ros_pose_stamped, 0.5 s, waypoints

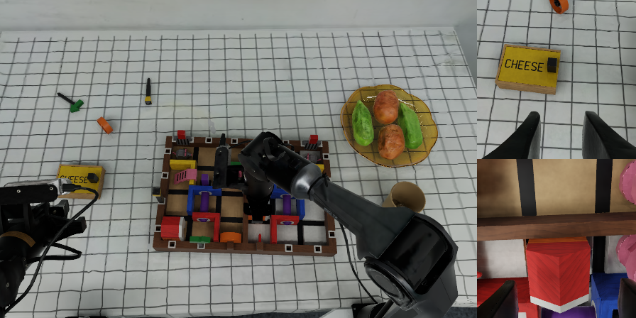R 257 -64 108, 2 -2 -100, 100 -9 2, 58. L 206 300 234, 68 2 -74, 4 -100 1, 24. Camera 0 -2 866, 42 -3 -91, -4 -100 2
right_pose: {position: {x: 0.2567, y: -0.0638, z: 0.1079}, orientation: {x: 0.738, y: 0.675, z: 0.002, w: 0.015}}
right_gripper: {position: 0.0577}
left_pose: {position: {x: 0.2062, y: 0.2998, z: 0.2343}, orientation: {x: -0.932, y: -0.019, z: -0.363, w: 0.005}}
left_gripper: {position: 0.0240}

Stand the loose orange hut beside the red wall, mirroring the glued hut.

right_pose: {position: {x: 0.2601, y: -0.0639, z: 0.1078}, orientation: {x: 0.729, y: 0.684, z: 0.000, w: 0.021}}
right_gripper: {position: 0.0579}
left_pose: {position: {x: 0.2062, y: 0.2997, z: 0.2343}, orientation: {x: -0.932, y: -0.019, z: -0.363, w: 0.004}}
left_gripper: {position: 0.0235}
